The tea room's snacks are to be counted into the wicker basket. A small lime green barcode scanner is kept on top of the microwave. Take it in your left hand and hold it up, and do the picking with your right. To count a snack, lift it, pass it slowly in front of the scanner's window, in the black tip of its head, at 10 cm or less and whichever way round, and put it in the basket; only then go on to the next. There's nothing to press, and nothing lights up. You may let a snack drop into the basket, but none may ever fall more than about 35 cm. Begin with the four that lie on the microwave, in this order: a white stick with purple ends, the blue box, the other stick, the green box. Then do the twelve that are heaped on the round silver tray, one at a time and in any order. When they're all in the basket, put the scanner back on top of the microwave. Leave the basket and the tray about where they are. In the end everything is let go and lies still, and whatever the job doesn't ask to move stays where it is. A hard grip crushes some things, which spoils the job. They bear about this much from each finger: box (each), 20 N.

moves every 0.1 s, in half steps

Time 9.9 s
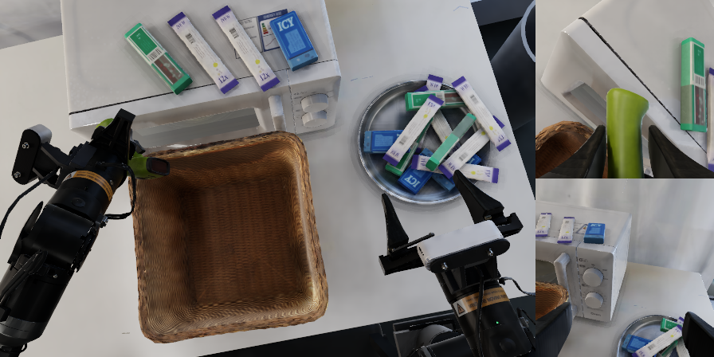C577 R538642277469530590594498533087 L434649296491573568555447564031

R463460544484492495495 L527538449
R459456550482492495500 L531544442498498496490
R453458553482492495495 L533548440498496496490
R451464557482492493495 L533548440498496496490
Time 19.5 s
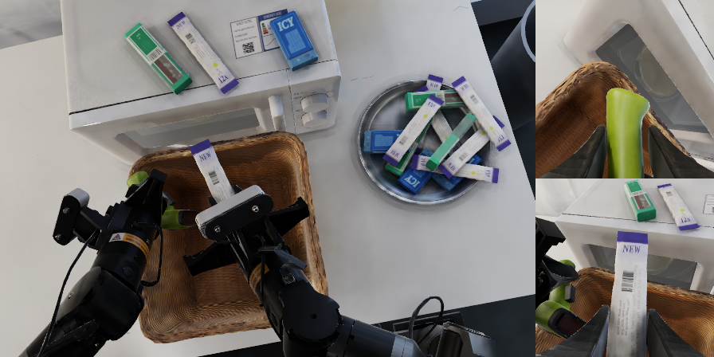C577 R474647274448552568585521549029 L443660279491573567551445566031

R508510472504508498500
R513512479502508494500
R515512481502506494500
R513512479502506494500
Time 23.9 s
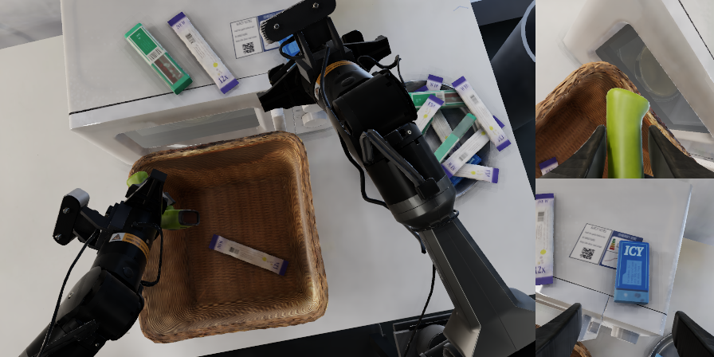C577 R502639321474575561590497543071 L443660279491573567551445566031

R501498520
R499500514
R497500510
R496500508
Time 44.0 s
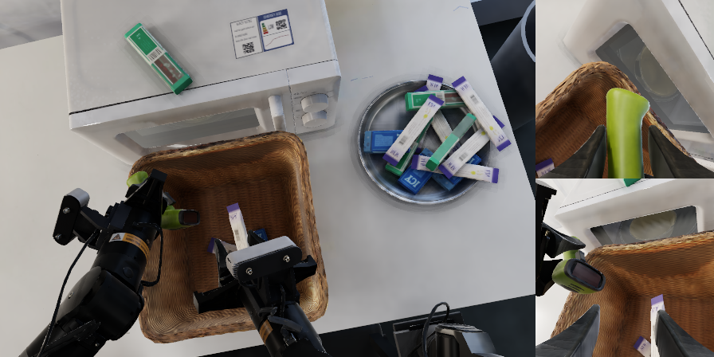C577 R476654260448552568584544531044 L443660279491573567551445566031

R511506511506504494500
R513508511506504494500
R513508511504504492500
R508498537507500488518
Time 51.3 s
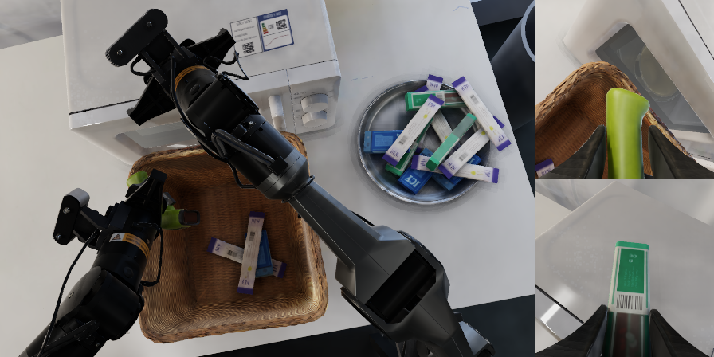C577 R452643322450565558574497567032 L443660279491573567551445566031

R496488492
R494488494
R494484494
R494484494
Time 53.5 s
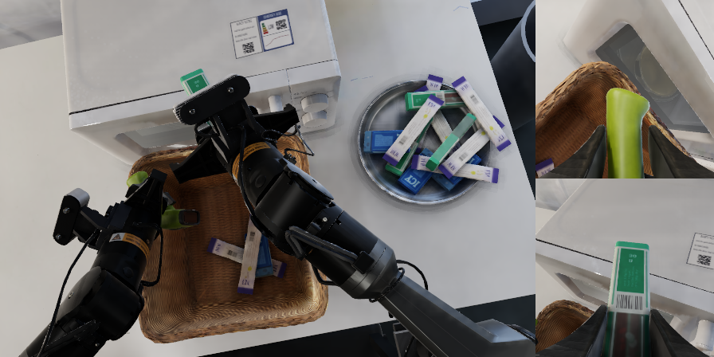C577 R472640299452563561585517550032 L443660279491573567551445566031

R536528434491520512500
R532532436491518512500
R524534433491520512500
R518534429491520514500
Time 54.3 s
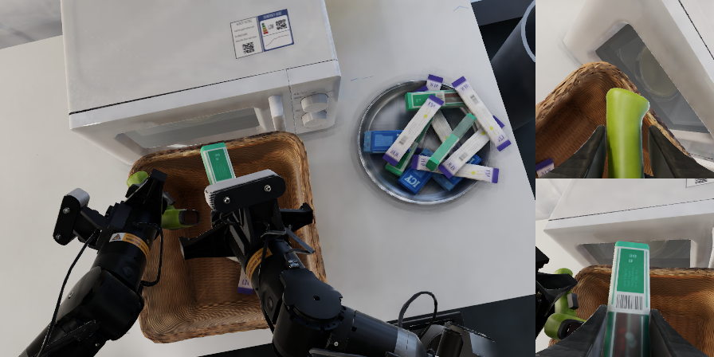C577 R476645275452562562588536531032 L443660279491573567551445566031

R504514466496514502500
R509514476500508496500
R511512481500506494500
R511512481502506492500
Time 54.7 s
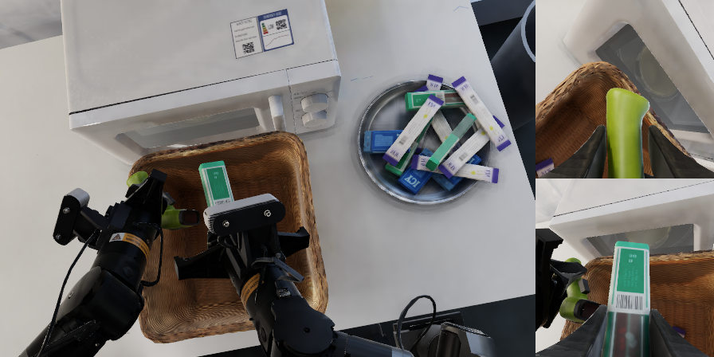C577 R475645268453562563588540526032 L443660279491573567551445566031

R511512479502504492500
R511512481502504494500
R511512481502504494500
R515520479502506494500
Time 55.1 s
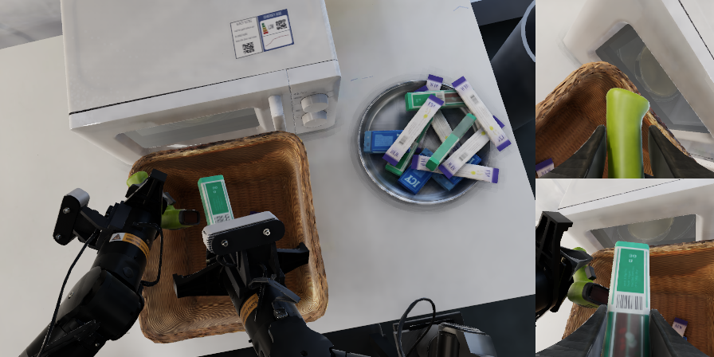C577 R475645263453562563588540526032 L443660279491573567551445566031

R519526475504506492500
R529546480504506492500
R537562486504504494500
R530550496504504494516
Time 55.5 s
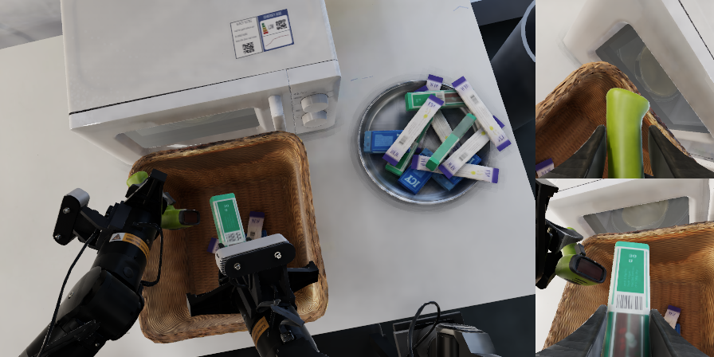C577 R478651258454563563589538526032 L443660279491573567551445566031

R516528503504502496516
R504510504504502496509
R504508504
R504510506
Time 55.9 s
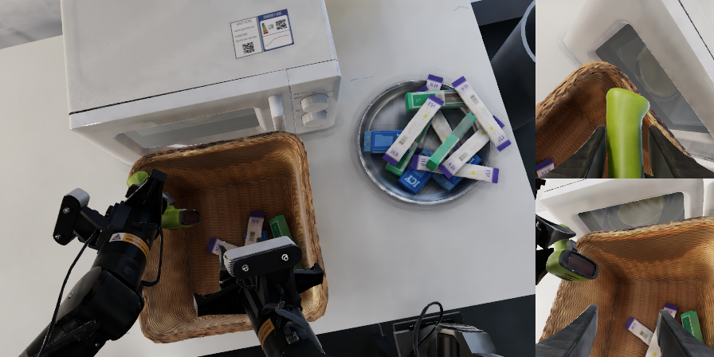C577 R479653258455563563589539525047 L443660279491573567551445566031

R504510506
R529520522498506494524
R552530537492512492524
R566532546487516489512
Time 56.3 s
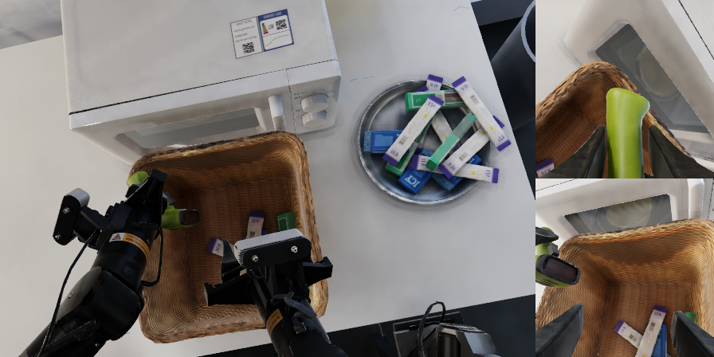C577 R482655261458563565590537523069 L443660279491573567551445566031

R570532546484516491500
R570532544482516491500
R568534544484516493500
R568534544484516493500
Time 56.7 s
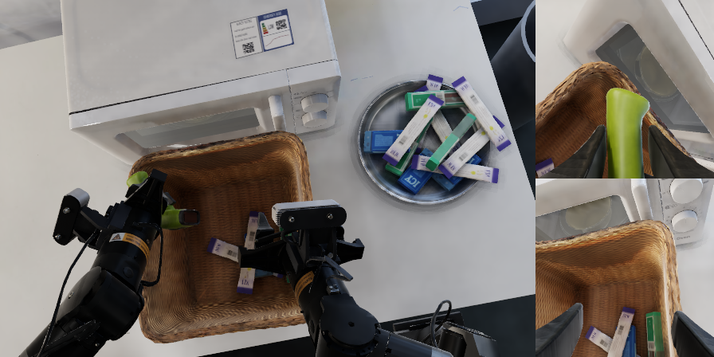C577 R496660270470571563594533508070 L443660279491573567551445566031

R568534544484516493500
R566532542482514493500
R566530542482514493500
R566530542484514495500
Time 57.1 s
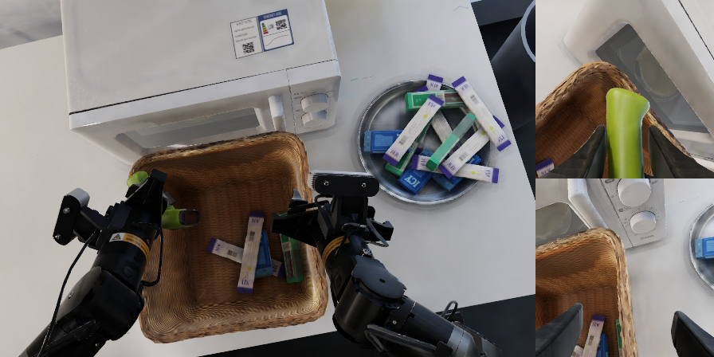C577 R508665278480578559596528496070 L443660279491573567551445566031

R564532542484514495500
R564532542484514495500
R564534544484514493500
R562536546482514493500
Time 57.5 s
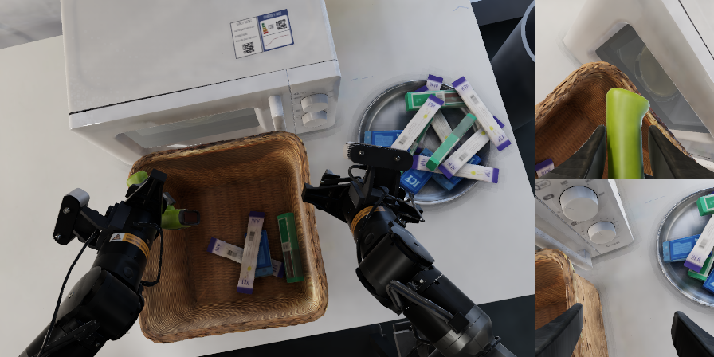C577 R518668285487582556596525486070 L443660279491573567551445566031

R562538546482514493500
R561534548482516495500
R557530549484516495500
R559528551486516495500
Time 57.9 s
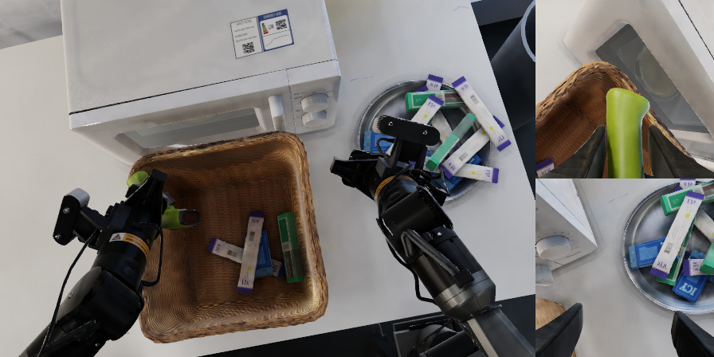C577 R530675292497587548595518474070 L443660279491573567551445566031

R561530552486516495500
R561530552486516495500
R561530552484516495500
R561528552484516495500
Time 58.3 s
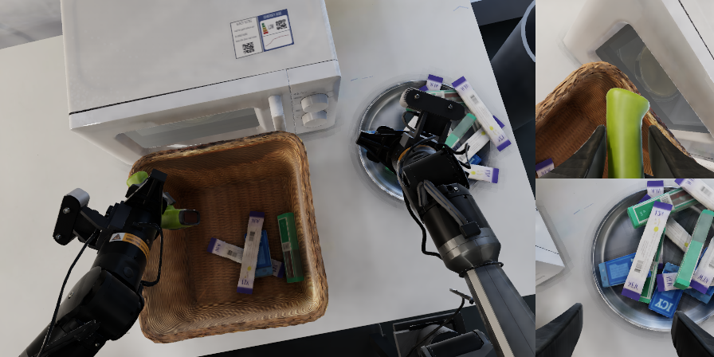C577 R542680301506591541592511463070 L443660279491573567551445566031

R560528545484516497500
R542522530488512497500
R535520524490510499500
R531518522490508499500
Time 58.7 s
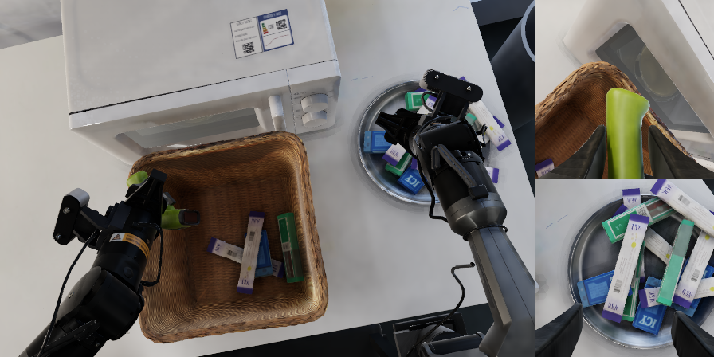C577 R550683307511593535590506457070 L443660279491573567551445566031

R531516522490508499500
R527516518490508499500
R521514515492508500500
R517512511494506500500
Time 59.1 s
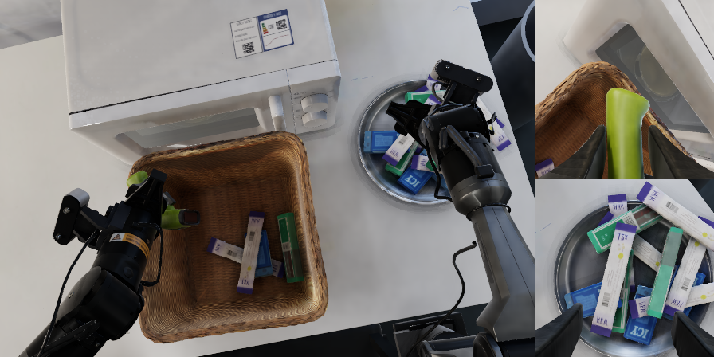C577 R554685310513594532588504453070 L443660279491573567551445566031

R515510511494506500500
R515510511494506500500
R515510511494504500500
R518510509494504500500
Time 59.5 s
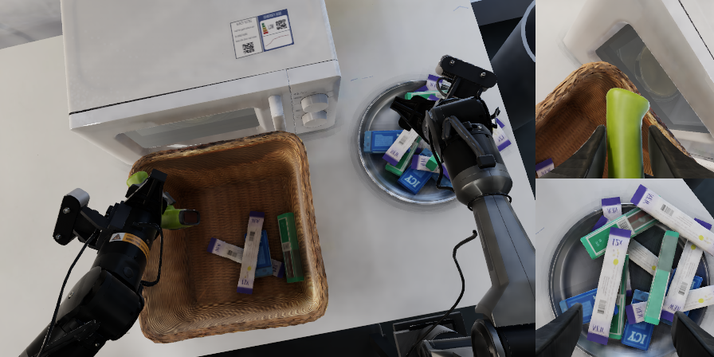C577 R556686312514594530587502451070 L443660279491573567551445566031

R512506507
R508504502
R504504502
R504504500
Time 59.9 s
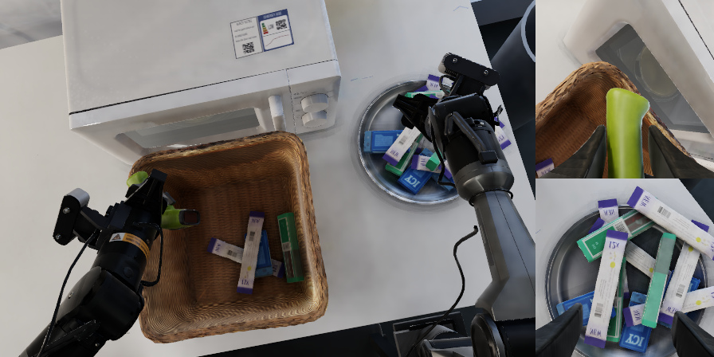C577 R557686312515595529587502451070 L443660279491573567551445566031

R502504500
R502504500
R502504500
hold
hold
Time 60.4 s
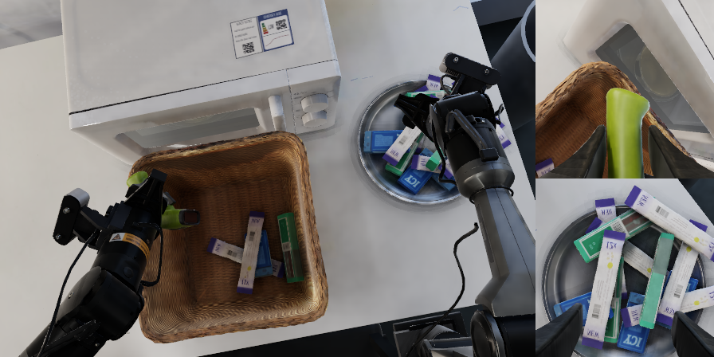C577 R557687312515595528587501451070 L443660279491573567551445566031

hold
hold
hold
hold
R496512508498504500495
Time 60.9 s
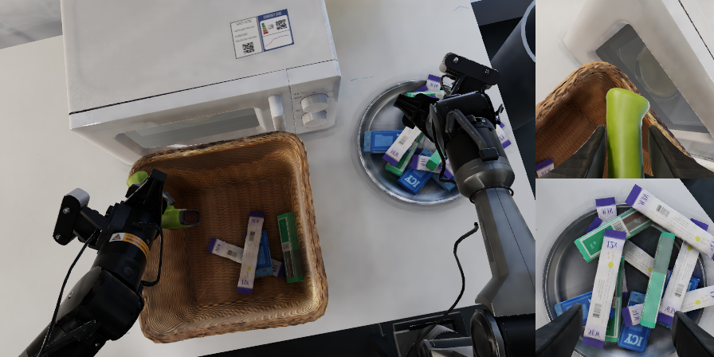C577 R557687312515595528587501450069 L443660279491573567551445566031

R493522514494506498495
R491530518494508498494
R491534518492510498494
R491532518494508496494
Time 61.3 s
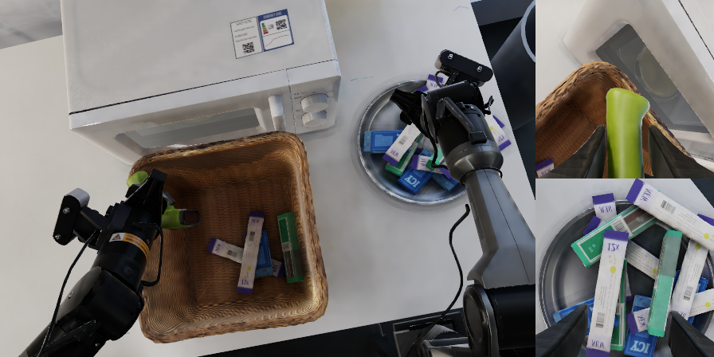C577 R556692315516596523584499446061 L443660279491573567551445566031

R491532520494508496494
R491532520494508496494
R491532520492508496494
R491532518492508496494
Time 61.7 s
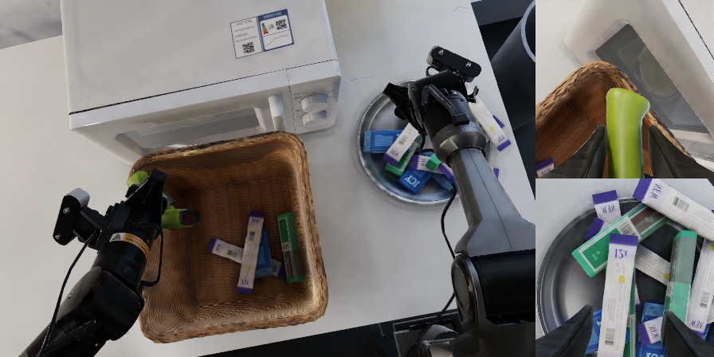C577 R555698319517597518582496442052 L443660279491573567551445566031

R491532516492508496494
R495536514496506496494
R499540512496504496500
R504540508
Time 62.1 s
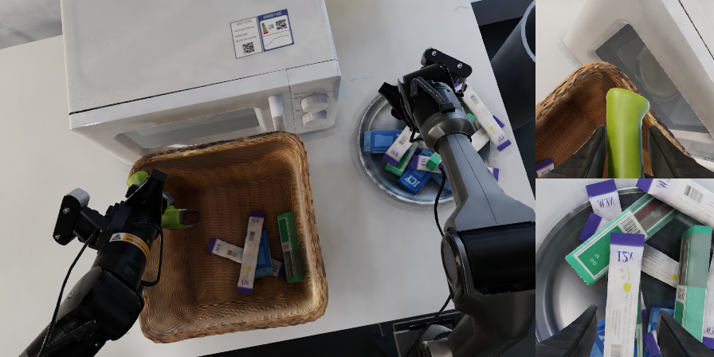C577 R554705320519597513579492440046 L443660279491573567551445566031

R503538510
R501532510
R502530508
R502520502504498498495
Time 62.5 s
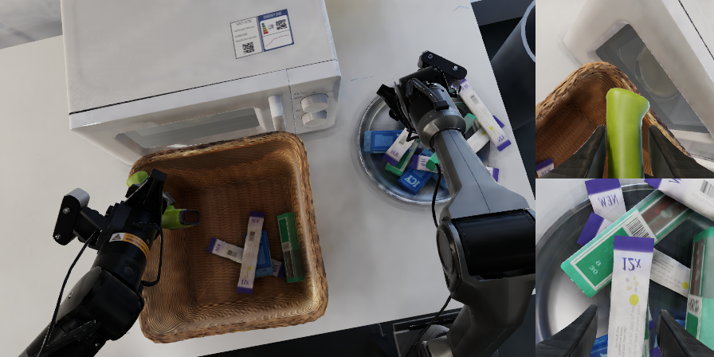C577 R554710321520597513579492440045 L443660279491573567551445566031

R502512500502498498495
R502506500502500498494
R502504500502500498494
R502504500502500498494
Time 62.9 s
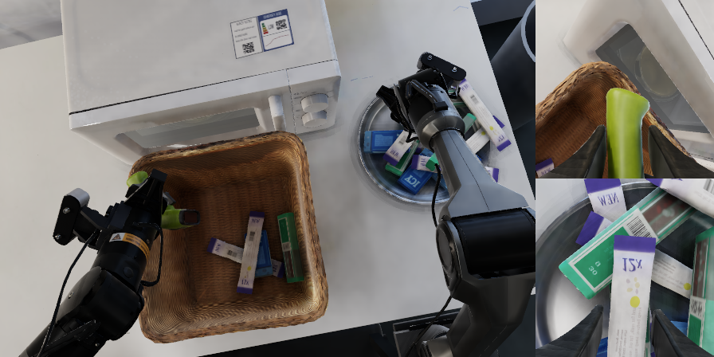C577 R554710321519597513579492440038 L443660279491573567551445566031

R502504500502500498494
R502502500502498498494
R500502498500498498494
R498500498500500500494
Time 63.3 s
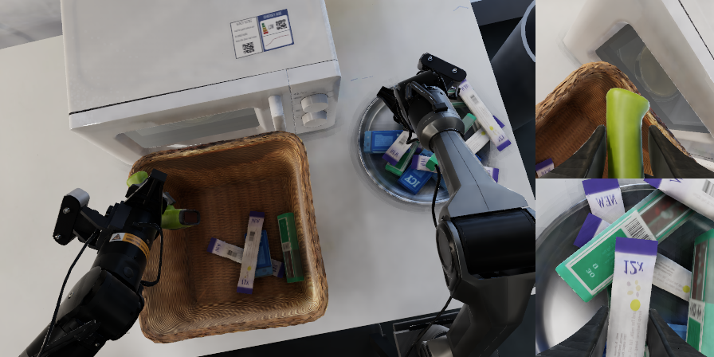C577 R555711321520597514579492440029 L443660279491573567551445566031

hold
hold
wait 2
R498484498500500500495
R496470498500500500507
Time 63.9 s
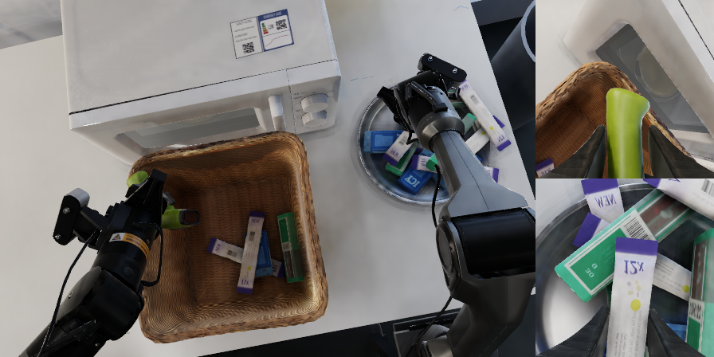C577 R555711321520597514579492440028 L443660279491573567551445566031

R494450498
R494432500
R486406497504496504500
R478392493506494508500
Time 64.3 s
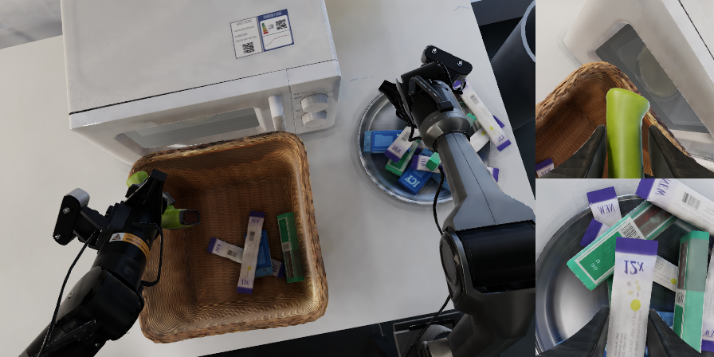C577 R554701321520597515579492440028 L443660279491573567551445566031

R457388478511484517500
R438392466517478525500
R424398458518472529500
R421408451518470531500
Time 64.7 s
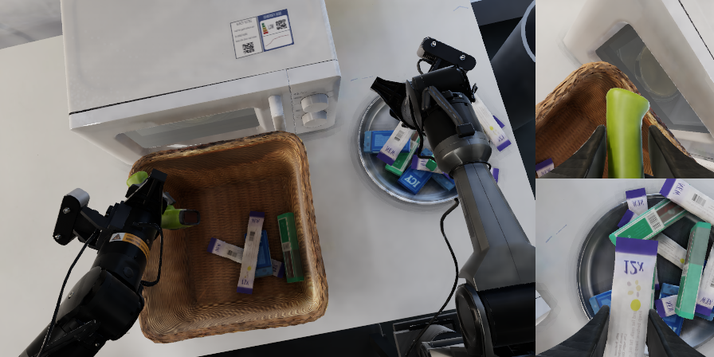C577 R547686317509597524585505447028 L443660279491573567551445566031

R421410451518470531500
R421410453520470531500
R418408455522470531500
R418406455522470533500
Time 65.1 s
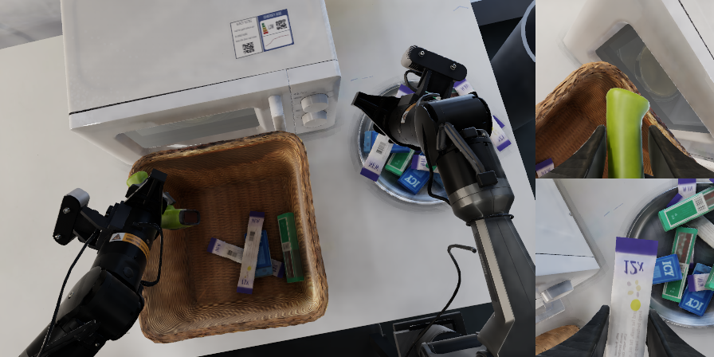C577 R535672309489594533590524462028 L443660279491573567551445566031

R418406455522468533500
R419406453522468533500
R444436467515478523500
R467464480507488512500
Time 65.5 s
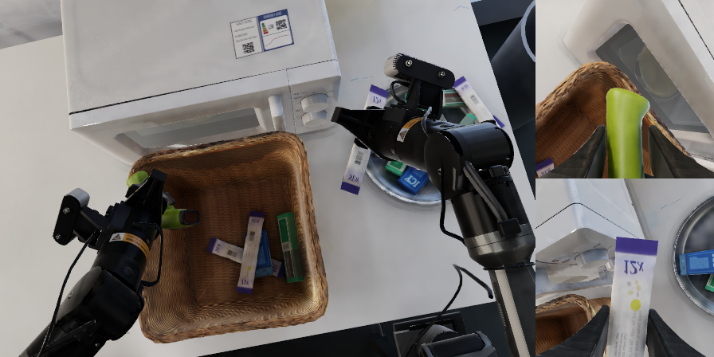C577 R523658302468586540588543480028 L443660279491573567551445566031

R486486491502494504500
R494492496
R496492496
R496490496
